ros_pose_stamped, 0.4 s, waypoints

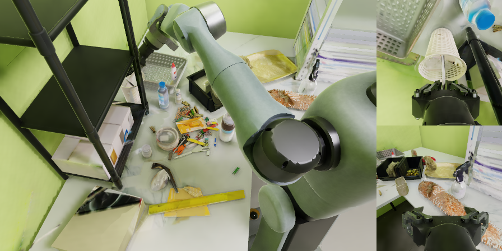R 300 -321 128, 78 24 -57, 27 -96 -4, 103. L 661 470 173, -1 72 -70, -100 -1 0, 14. Camera -179 441 875, 58 -17 -80, -28 -96 0
right_pose: {position: {x: 0.3001, y: -0.3214, z: 0.1282}, orientation: {x: -0.879, y: -0.115, z: -0.456, w: 0.080}}
right_gripper: {position: 0.1032}
left_pose: {position: {x: 0.6615, y: 0.4696, z: 0.1726}, orientation: {x: -0.656, y: 0.646, z: 0.277, w: 0.274}}
left_gripper: {position: 0.0143}

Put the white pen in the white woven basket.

left_pose: {position: {x: 0.6613, y: 0.4711, z: 0.1453}, orientation: {x: -0.658, y: 0.646, z: 0.276, w: 0.273}}
left_gripper: {position: 0.0000}
